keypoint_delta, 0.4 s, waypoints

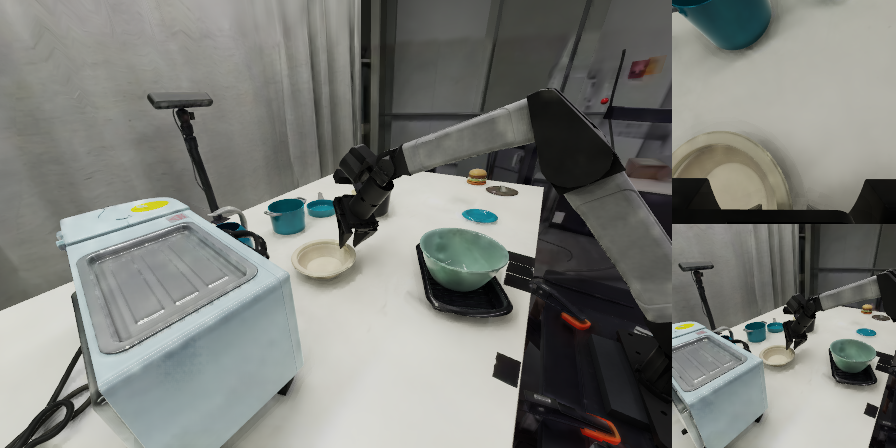R 17 344 554, -43 81 40, 86 24 44, 39. Camera 388, -2 46 89, 100 5 0

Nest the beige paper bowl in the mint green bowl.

R500504498505503500498500497
